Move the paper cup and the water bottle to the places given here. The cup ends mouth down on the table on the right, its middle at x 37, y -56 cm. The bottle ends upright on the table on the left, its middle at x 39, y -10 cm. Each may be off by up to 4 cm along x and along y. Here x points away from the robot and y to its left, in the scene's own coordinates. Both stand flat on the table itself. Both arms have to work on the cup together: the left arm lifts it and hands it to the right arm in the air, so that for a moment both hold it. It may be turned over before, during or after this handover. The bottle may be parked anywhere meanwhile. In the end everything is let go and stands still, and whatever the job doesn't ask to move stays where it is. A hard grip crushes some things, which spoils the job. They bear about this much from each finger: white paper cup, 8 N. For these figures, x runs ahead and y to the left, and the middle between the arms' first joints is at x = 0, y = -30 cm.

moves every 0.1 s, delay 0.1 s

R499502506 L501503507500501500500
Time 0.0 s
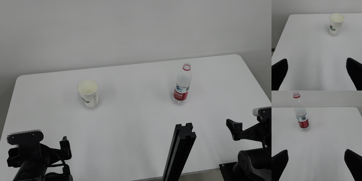C549 R585651350480555581598505520100 L435649329485558580599502516100

R497504511502499500500 L502506514500502500500
R494507521503497500500 L504511527501504500500
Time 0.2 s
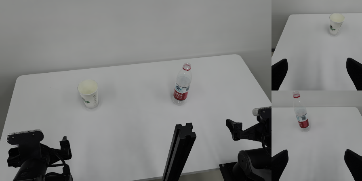C549 R585651350481555582598505520100 L435649330485558580599503516100

R491509529504496500500 L505515536501506500500
R492506525503497500500 L505512531501505500500
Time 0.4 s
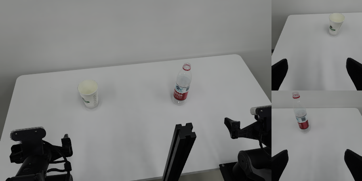C549 R584653353479553582598505521100 L435651334486558580599504515100

R491506526504497500500 L507512533502506500500
R489507528504496500500 L509513536502507499500
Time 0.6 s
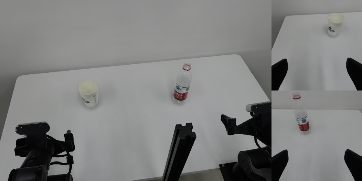C549 R583654357478552583597504523100 L436654339488558581599504512100

R487509531505495500500 L510516540502507499500
R485509532505495500500 L510516542502506498500
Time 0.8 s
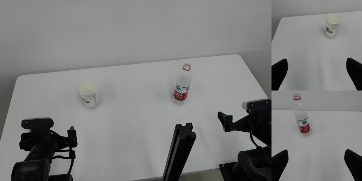C549 R581656362477551583597504525100 L437656345491558581600504508100

R484509532506495500500 L512515542502506498500
R483508531506496500500 L513515542503506498500
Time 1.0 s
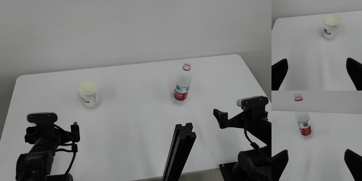C549 R579658367474549583596504528100 L438659351494558581600504505100

R482508530506496501500 L513515542503505498500
R481507530506496500500 L512516542503505499500
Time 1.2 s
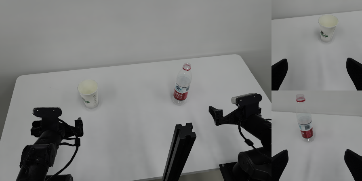C549 R576660371471547583595503531100 L440662358498558582600502501100

R480507529506496500500 L512515541503504498500
R479507528506496500500 L512515540503504498500
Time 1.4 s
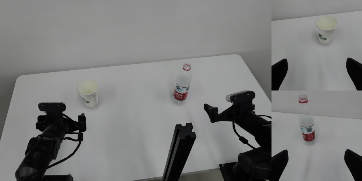C549 R573661376468545583594502534100 L441665364500557582600502499100

R478508527506496501500 L512516541503504499500
R479508525506496501500 L511514539503503499500
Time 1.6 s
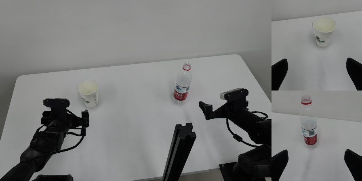C549 R570663380466543584593501537100 L443669370502558582600501496100

R485505518504497502500 L508506530504501499500
R485503514504496501500 L507504526504501499500
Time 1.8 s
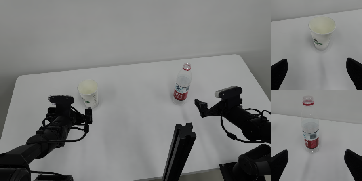C549 R567664384465541584592501538100 L444672376504558582600501494100

R486504511503496501500 L507504523503501499500
R487504512503497500500 L506505523
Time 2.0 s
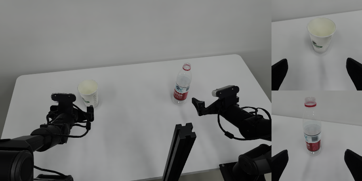C549 R565665386463540584592501540100 L445674379504557582600501494100

R488502510503497500500 L506504520
R489501509502497500500 L505502517
